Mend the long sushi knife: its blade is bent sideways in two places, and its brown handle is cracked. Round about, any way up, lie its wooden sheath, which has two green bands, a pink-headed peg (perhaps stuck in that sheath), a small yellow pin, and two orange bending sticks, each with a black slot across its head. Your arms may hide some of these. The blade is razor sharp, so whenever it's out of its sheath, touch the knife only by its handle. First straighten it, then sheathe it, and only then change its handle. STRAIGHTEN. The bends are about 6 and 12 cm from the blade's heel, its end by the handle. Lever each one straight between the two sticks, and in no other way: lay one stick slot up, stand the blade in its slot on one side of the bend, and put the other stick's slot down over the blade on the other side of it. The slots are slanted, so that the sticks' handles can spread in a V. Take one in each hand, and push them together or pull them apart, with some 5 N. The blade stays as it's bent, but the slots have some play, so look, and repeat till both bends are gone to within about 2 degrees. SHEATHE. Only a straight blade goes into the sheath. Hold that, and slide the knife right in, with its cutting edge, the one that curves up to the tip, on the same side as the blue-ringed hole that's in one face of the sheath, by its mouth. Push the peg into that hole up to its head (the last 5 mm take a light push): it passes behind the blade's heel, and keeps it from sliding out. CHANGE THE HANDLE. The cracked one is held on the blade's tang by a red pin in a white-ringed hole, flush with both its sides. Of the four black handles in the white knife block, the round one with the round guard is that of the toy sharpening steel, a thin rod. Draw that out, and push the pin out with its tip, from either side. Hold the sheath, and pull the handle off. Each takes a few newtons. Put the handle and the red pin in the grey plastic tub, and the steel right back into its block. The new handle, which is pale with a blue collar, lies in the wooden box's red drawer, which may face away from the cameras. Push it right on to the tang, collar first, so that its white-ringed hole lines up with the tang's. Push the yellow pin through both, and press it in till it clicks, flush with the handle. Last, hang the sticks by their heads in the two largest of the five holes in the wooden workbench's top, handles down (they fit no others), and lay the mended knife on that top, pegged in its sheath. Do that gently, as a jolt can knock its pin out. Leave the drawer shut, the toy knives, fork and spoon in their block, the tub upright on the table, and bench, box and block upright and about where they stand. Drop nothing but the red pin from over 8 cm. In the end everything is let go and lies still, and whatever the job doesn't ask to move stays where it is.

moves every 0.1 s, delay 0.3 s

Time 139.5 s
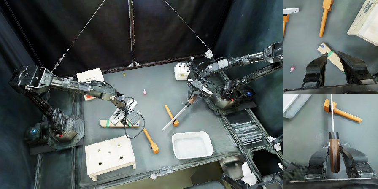C552 R569714398461584463428498569024 L484699355528596495435515426027

L488493509504484486520
L490496510503485485516
L495501510500486484516
L498505509499487483509
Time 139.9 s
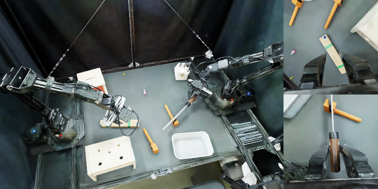C552 R569714398461584463428498569024 L477695357539592509457527414038

L502510509496489482505
L505514508494491482500
L509518509490493483500
L511522511488493483500
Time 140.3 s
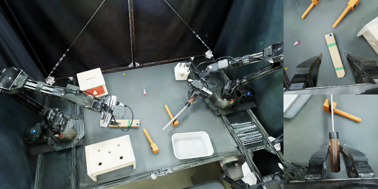C552 R569714398461584463428498569024 L475695361553583517480532407057

L515525512486493485500
L515526509487496487500
L512522507490498491500
L510518506491498493500
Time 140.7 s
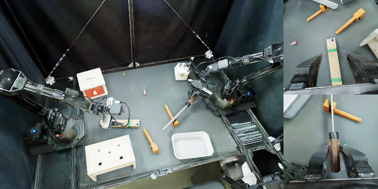C552 R569714398461584463428498569024 L478700363569572513496522403058

L509516505492498495500
L508514504494499497500
L506513504495500498500
L505511503495500498500
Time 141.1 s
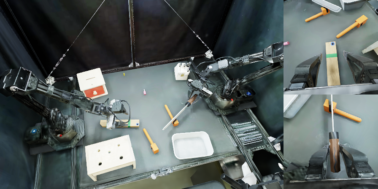C552 R569714398461584463428498569024 L482707365576565506499510401058

L505509504496499498500
L505509504496499498500
L505508504496499498500
L504507505497499498500
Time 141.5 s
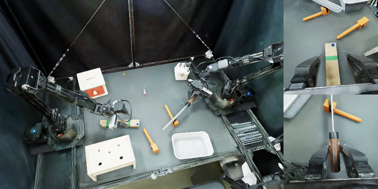C552 R569714398461584463428498569024 L484711366578563502500504400058

L502505504
L502502503
L501501503
L501501503
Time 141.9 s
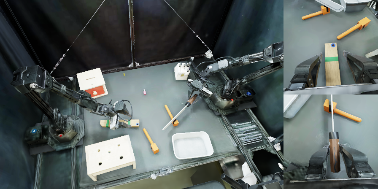C552 R569714398461584463428498569024 L485713366579562501500501400058

L501500503
L501500503
L501500503
hold
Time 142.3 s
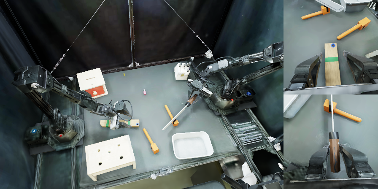C552 R569714398461584463428498569024 L486714366579561500500500400058

hold
hold
hold
L505508500
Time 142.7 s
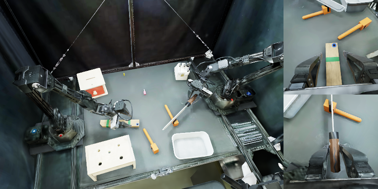C552 R569714398461584463428498569024 L486714367579561501501500400058

L510515500
L513519500
L515519499
R501490495499501499490 L511512498
R502479490 L506504497
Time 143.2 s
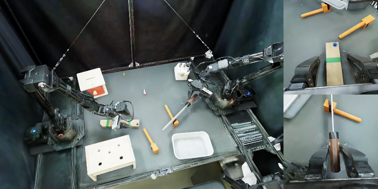C552 R569714398461584463428498569024 L487718368579562501501500400058

R503479483494501498490 L503500497
R504483478490501496490 L503498496
R505488477488502495490 L502499496
R504490476488503495490 L502498496
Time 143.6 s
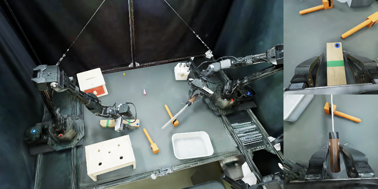C552 R570711396461584462430501572024 L490722369579562501502500400058

R503490476487503495490 L501499497
R504491476486503494490 L501499498
R505492475486504494490 L501499499500500500467
R506494475486504494490 L501499499500500500467
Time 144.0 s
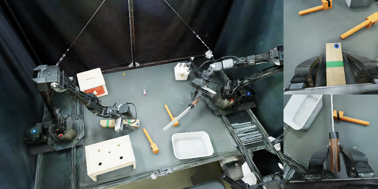C552 R572707388465580451434516574024 L490722368579561501501500400058

R508495475486503493490 L500499501500500500480
R508495475486503493490 L500499500500500500484
R509495475486503493490 L499500500500500500484
R509495475486503493490 L499500501500500500484
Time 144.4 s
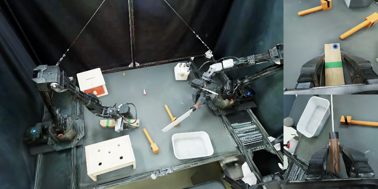C552 R573704380467573441440532573024 L490722367579561501501500400042

R508495475486504493490
R508495475486504493490
R508495476487503493490 L501485500
R508495477487503493490 L501470499
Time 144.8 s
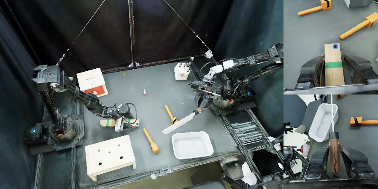C552 R575702373468566432446546570024 L490722367579561500501500400042

R506498484491502495490 L502472500
R504500491495501497490 L504471498504501499490
R503502497 L507467496506501499490
R503502498 L508465493506502499490
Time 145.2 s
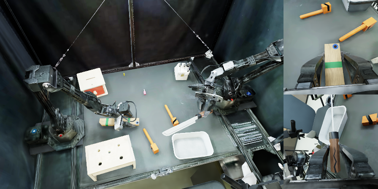C552 R577700364469556423454563563024 L490716367579562500501499400042

R503502499 L510463491507502500490
R503503499 L511462490508501501490
R502502499 L511463489508501501490
R502501499 L512464486508500502490
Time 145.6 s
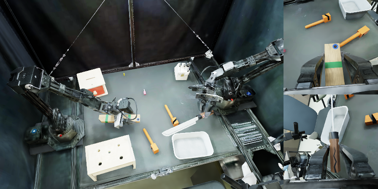C552 R578699362469554422456565562024 L492705366579561503500506400042

L513463485509499504490
L512465484509499504490
L514467481511498505490
L515468478512496507490
